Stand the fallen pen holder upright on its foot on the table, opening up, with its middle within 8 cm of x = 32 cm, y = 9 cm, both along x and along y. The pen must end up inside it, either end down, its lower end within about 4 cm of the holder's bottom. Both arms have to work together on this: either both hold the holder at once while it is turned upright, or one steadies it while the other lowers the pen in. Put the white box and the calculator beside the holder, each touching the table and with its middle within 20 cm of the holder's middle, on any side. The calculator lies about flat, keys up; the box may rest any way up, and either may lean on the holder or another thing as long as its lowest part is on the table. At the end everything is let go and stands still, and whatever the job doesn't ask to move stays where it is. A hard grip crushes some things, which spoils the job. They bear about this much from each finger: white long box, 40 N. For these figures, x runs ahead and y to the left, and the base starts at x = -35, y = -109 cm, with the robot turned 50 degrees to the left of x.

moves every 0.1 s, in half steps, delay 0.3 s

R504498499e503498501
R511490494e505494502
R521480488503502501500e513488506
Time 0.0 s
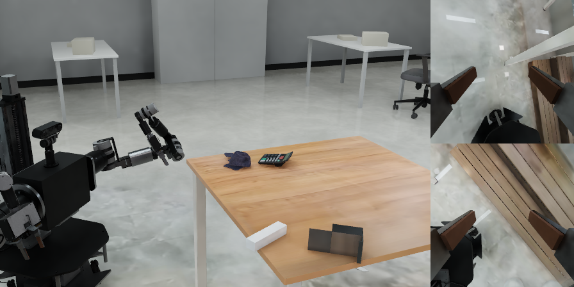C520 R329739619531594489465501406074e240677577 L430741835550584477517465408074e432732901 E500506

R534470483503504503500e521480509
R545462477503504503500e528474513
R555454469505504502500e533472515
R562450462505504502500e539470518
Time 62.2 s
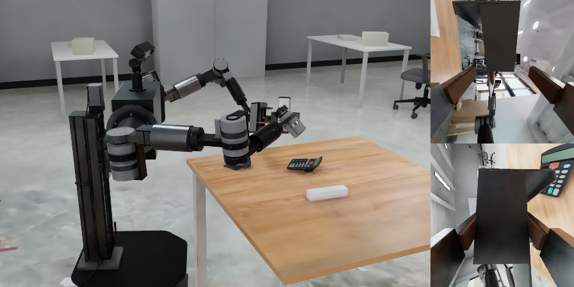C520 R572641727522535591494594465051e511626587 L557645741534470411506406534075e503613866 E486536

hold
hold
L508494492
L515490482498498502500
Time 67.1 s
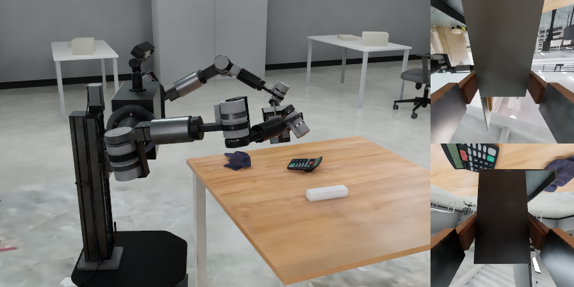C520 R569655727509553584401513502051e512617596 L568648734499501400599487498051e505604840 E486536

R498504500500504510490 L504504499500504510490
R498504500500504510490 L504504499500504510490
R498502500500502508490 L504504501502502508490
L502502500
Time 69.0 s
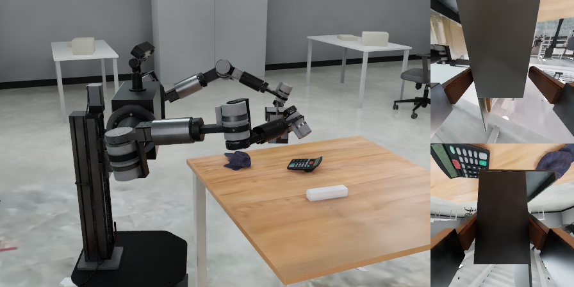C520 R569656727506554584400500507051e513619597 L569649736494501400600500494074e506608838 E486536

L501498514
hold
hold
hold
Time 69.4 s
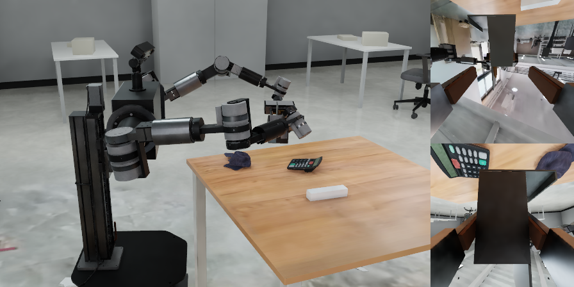C520 R569656727505554584400500506051e513619597 L570647756494501400600500494074e505606850 E486536

R527518494502508500490e502510500
R596566473503528503490e507532503
R663622440501548504490e511556506
R685654411500558502490e511568506
R658646400498552498490e507564505
R598600423496532499490e505542505
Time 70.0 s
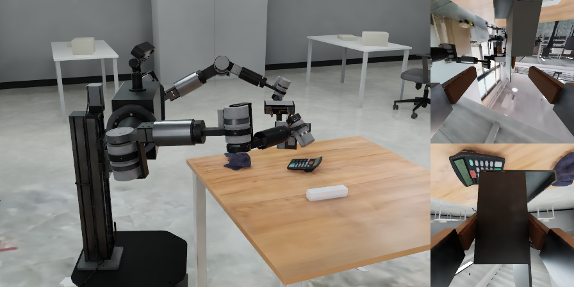C520 R584666723518552583402499522051e514623598 L570647755494501400600500494074e505606850 E486536

R536540470498512500490e501516504
R505508495
hold
hold
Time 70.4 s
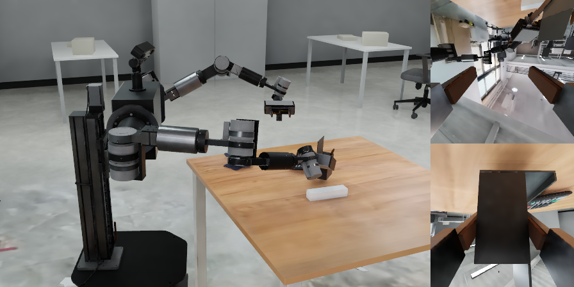C520 R612690706543553573414500550051e515634598 L570647755494501400600500494074e505606850 E486536

hold
R500510500
R502522500
R502522500
R500514500
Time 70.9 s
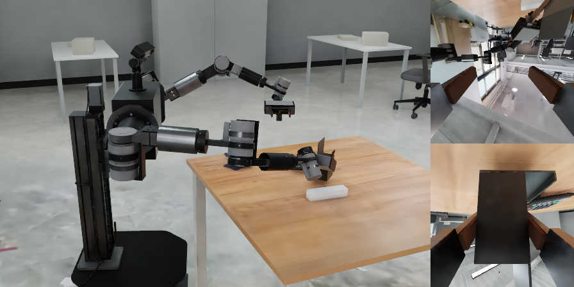C520 R612692706543553573414500551051e515635599 L570647755494501400600500494074e505606850 E486536

R500508500
R500506500
R500506500
R500504500498498500523
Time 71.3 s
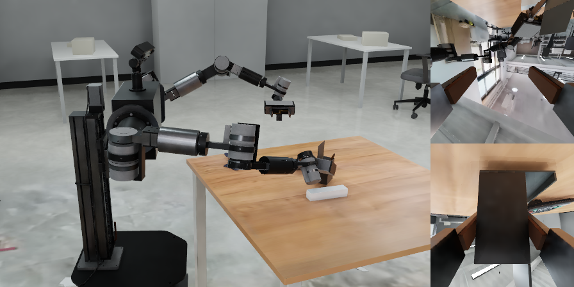C520 R612695706543553573414500551051e515638599 L570647755494501400600500494074e505606850 E486536

R500500500498498500523e500510500
R500498502500500498515e499510496
hold
hold
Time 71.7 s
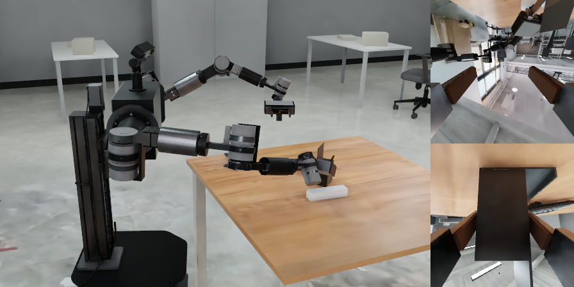C520 R612696706542554573414500550066e515638599 L570647755494501400600500494074e505606850 E486536

hold
R496490493
R493482485
R492478483
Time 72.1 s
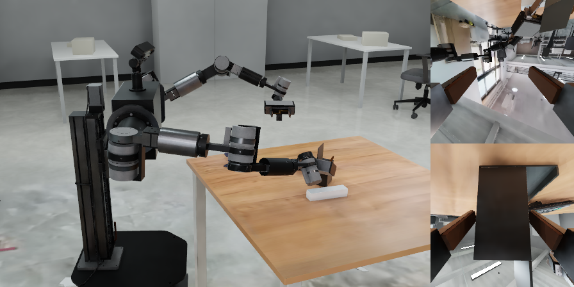C520 R612696706543554573414500550073e515639598 L570647755494501400600500494074e505606850 E486536

R493478485
R493478485
R491478486
R490476484
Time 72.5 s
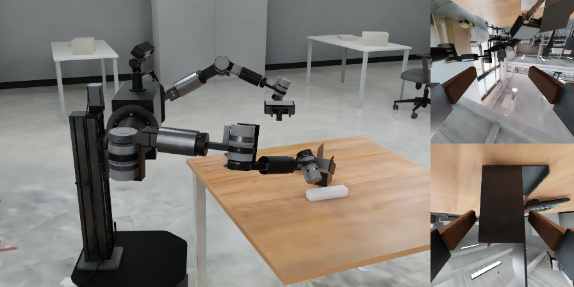C520 R610693703543554573414500550073e515637595 L570647755494501400600500494074e505606850 E486536

R493478485
R493478485
R492478483
R492478483
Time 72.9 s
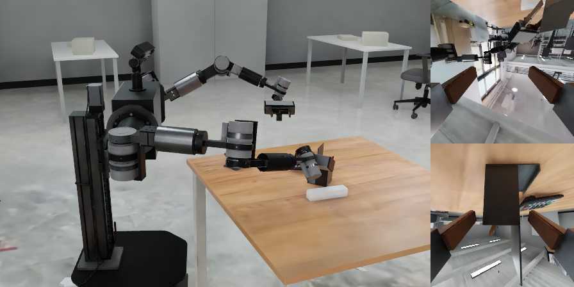C520 R608688700543554573414500550073e513633591 L570647755494501400600500494074e505606850 E486536

R493478485
R496486493
R500496498
hold
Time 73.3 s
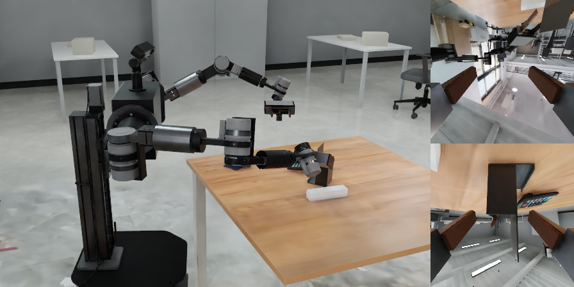C520 R607684697543554573414500550073e512629588 L570647755494501400600500494074e505606850 E486536

hold
hold
hold
hold
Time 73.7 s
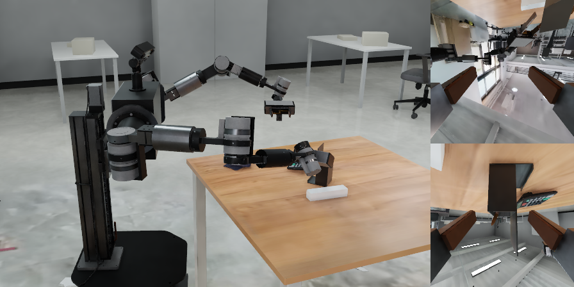C520 R606683696543554573414500550073e512628587 L570647755494501400600500494074e505606850 E486536

hold
hold
hold
hold
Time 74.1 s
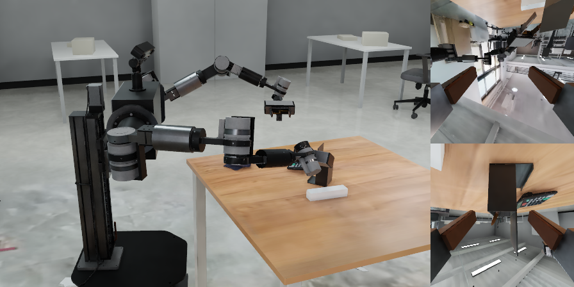C520 R606683696543554573414500550073e512628587 L570647755494501400600500494074e505606850 E486536

hold
hold
hold
hold
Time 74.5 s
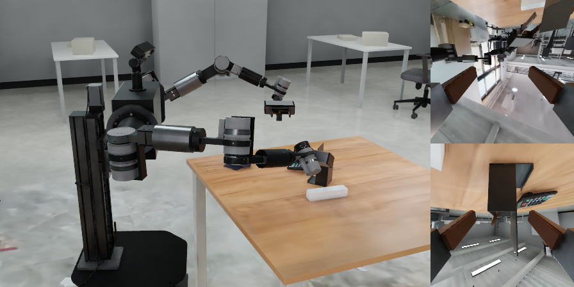C520 R606683696543554573414500550073e512628587 L570647755494501400600500494074e505606850 E486536

hold
hold
hold
hold
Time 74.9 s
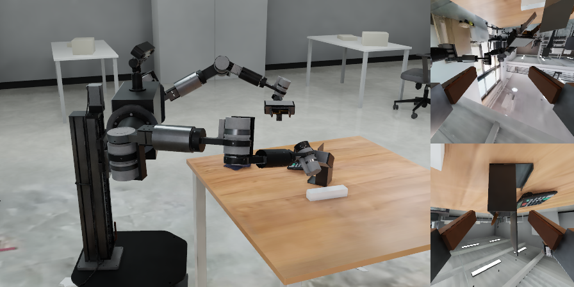C520 R606683696543554573414500550073e512628587 L570647755494501400600500494074e505606850 E486536

done
